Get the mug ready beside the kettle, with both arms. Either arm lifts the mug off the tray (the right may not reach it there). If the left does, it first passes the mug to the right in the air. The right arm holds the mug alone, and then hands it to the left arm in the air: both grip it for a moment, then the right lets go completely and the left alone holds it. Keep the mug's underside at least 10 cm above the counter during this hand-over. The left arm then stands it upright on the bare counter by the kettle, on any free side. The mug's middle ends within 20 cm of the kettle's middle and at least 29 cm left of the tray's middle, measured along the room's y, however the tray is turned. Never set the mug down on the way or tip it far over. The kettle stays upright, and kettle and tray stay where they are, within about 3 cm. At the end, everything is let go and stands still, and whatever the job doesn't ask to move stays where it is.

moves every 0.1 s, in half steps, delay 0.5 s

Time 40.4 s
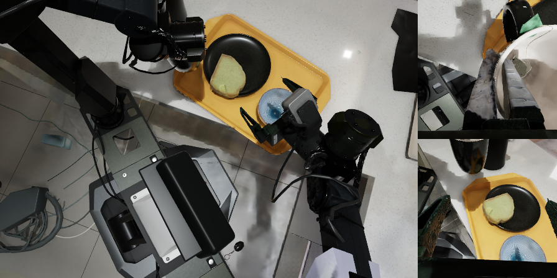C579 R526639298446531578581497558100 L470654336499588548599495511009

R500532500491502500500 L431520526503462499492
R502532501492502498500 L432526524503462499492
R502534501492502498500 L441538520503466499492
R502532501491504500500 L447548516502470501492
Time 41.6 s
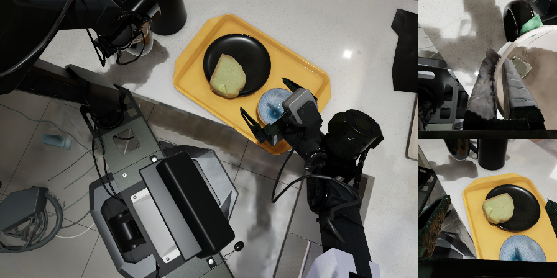C579 R526639298446531578582498558100 L441673347473587542578494562009

R500534500491502500500 L499524497
R500534500491502500500 L498518499
R500534500489502499500 L500516500
R500534500489502499500 L498516499
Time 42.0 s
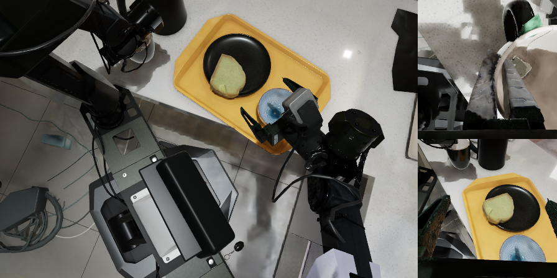C579 R526638298446531578581497558100 L440682347473587542578494563009

R500534500491502500500 L498516499
R502532501491502500500 L497516501
R502532501491502500500 L497510501
R500532500491504500500 L498504499
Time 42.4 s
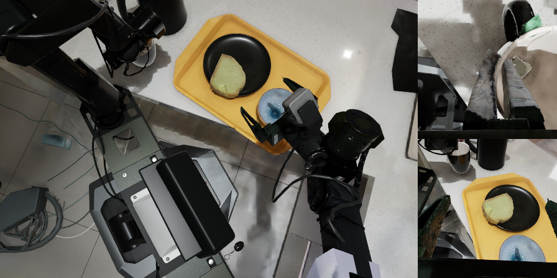C579 R526638298446531578582498558100 L440686347473587541578495563009

R502534501491504500500
R500532500491502500500
R501534498489502499500
R500534500489502499500
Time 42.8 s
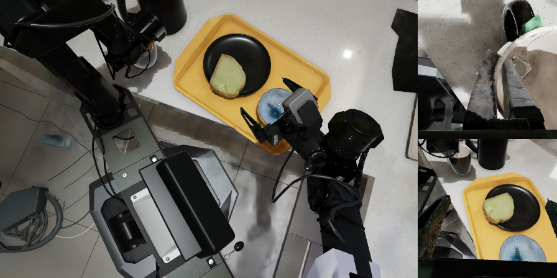C579 R526638298445531578581498558100 L440688347473587542578494563009

R500534500491502500500
R502532501492502498500
R502532501492504498500
R502532501491504500500
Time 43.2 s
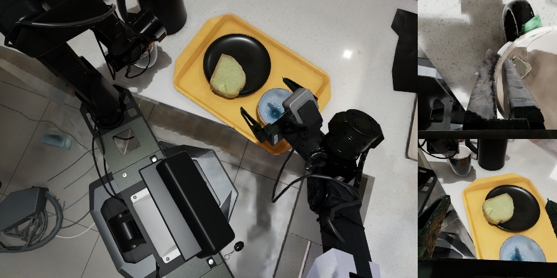C579 R526639298446531578582498558100 L440688347473587542578494563009

R500532500491502500500
R500534500489502499500
R502532501489502499500
R500534500491502500500
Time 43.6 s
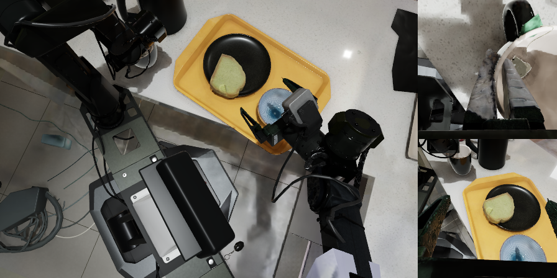C579 R526638298446531578581497558100 L440688347473587542578494563009

R500532500492502498500
R500532500492502498500
R500534500491502500500
R500534500491504500500 L500500500499500502522
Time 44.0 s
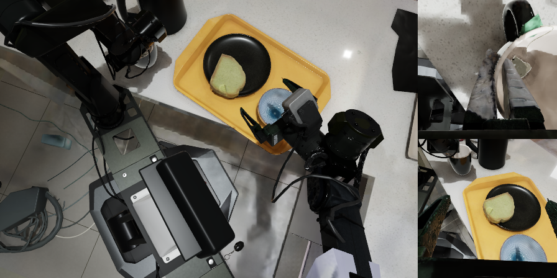C579 R526639298446532578582498558100 L440688347473587542578494563009

R500534500491504500500 L498500499499500502522
R500534500489502499500 L501502498500500500516
R502532501489502499500
R502532501491502500500
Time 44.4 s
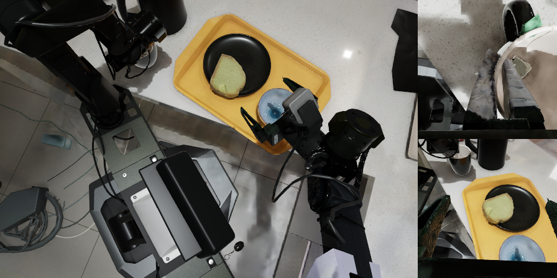C579 R526638298446531578581497558100 L440688347473587542578494563009

R500532500491502500500
R500532500491502500500
R500532500491502500500 L504488493
R500532500491504500500 L509474489
